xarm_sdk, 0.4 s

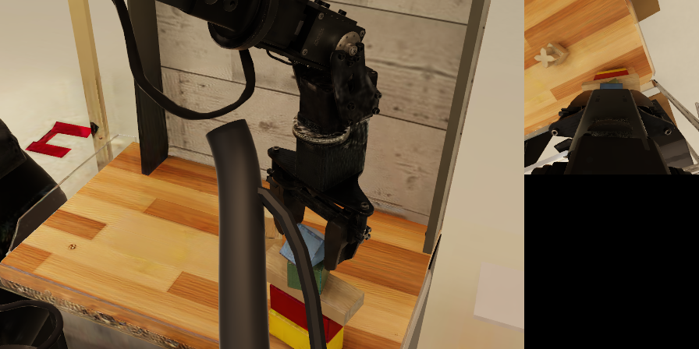R 217 -124 122, 0 1 -100, -46 -89 0, 43. Camera -144 -227 453, 75 30 -59, 37 -93 0
arm.set_servo_cartesian([216.8, -124.2, 122.0, -179.8, 0.2, -27.6])
arm.set_gripper_position(713)

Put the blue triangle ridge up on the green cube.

arm.set_servo_cartesian([219.2, -125.8, 166.9, -179.8, -1.9, -27.6])
arm.set_gripper_position(719)
